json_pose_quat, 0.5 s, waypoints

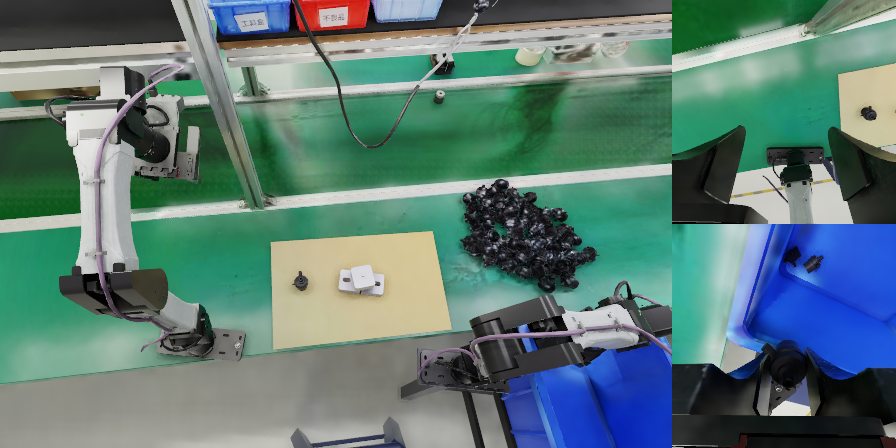R 61 -509 72, 15 -20 -97, -81 -58 0, 32. L 274 351 300, 44 -3 -90, -1 -100 3, 87. Camera -149 -7 947, 47 3 -88, 10 -100 2
{"right": {"position": [0.061, -0.509, 0.072], "rotation": [0.055, 0.883, -0.453, 0.112], "gripper": 0.032}, "left": {"position": [0.274, 0.351, 0.300], "rotation": [0.015, 0.974, 0.001, 0.225], "gripper": 0.087}}

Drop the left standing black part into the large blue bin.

{"right": {"position": [0.046, -0.534, 0.070], "rotation": [0.054, 0.868, -0.483, 0.106], "gripper": 0.000}}
